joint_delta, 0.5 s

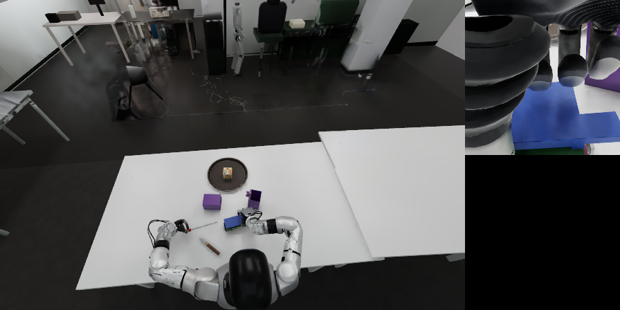R joints -72 -37 90 -18 45 65 -23, 307 -10 52, -11 25 -96, -98 -18 7, 51, tips -10 -71 134, -11 -135 132, 4 -79 86, 19 -84 84, 33 -87 74. L joints -42 80 -75 22 -33 2 -31, 273 277 40, -32 -57 -75, 85 18 -50, 13, tips -10 82 132, -12 108 132, -1 79 85, 14 83 83, 28 83 77. Camera -73 42 1062, 64 -2 -77, -6 -100 -2

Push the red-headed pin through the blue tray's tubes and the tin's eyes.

R501500500496502504495454t500500500i500500500m500500500r500500500 L494500501457496535516487t500500500i500500500
